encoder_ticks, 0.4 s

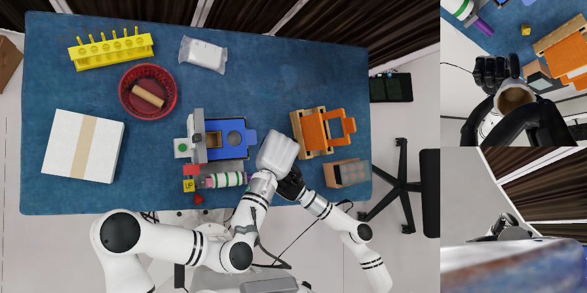R joints -9 -109 62 -92 129 36 -110, 358 -102 234, 65 30 70, 45 59 -67, 46, tips -13 93 125, -29 130 147, -26 72 85, -38 80 64, -56 81 57. L joints -73 -90 -46 -121 -5 70 77, 365 -83 254, -25 -63 -73, 86 -49 13, 47, tips 26 92 118, 48 135 138, 41 79 83, 54 82 67, 68 86 54. Camera 348 258 949, 6 -25 -97, 0 -97 25
1943,804,2754,997,3513,2460,796,46,-13,93,125,-29,130,147,-26,72,85,-38,80,64,-56,81,57,1219,1027,1530,672,1994,2849,2927,47,26,92,118,48,135,138,41,79,83,54,82,67,68,86,54

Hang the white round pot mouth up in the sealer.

1945,804,2753,998,3515,2462,800,68,-14,88,129,-28,137,148,-26,72,85,-38,80,64,-56,81,57,1219,1028,1530,675,1995,2851,2927,25,26,92,118,48,135,138,41,79,83,54,82,67,68,86,54
